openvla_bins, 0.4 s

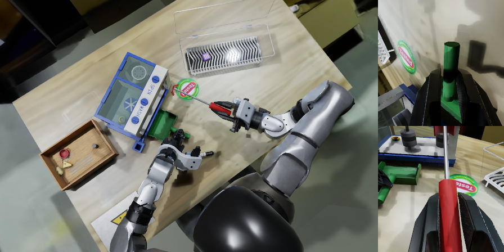R 77 -53 775, -90 -33 29, 37 -92 9, 17. L -23 26 816, 28 -53 80, -30 74 60, 13. Camera 835, 0 -16 -99

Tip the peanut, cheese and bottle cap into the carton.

128 128 128 128 128 128 0 123 126 129 128 128 128 0
